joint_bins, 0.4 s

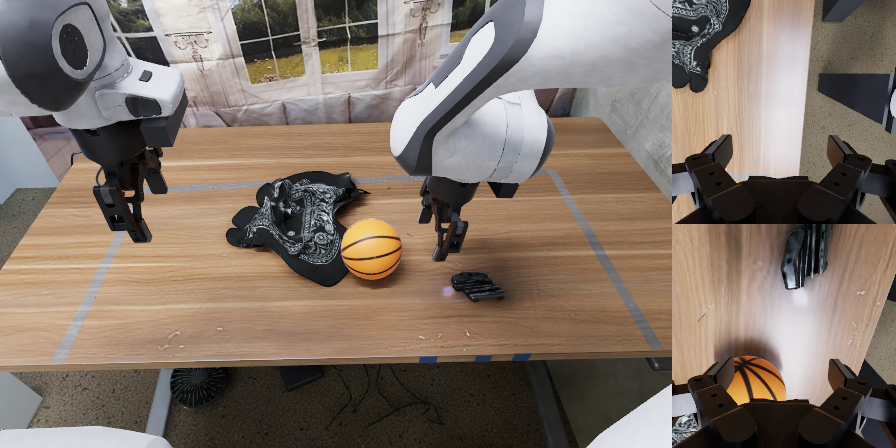R joints 22 -1 -13 -150 15 147 38, 422 -165 128, -3 14 -99, -100 -6 2, 85. L joints -2 -36 1 -154 0 118 44, 349 246 295, 0 -1 -100, -100 0 0, 85. Camera -65 15 678, 70 -2 -72, -6 -100 -3

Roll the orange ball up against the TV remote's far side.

136 136 145 149 86 109 185 254 128 128 128 128 128 128 128 254
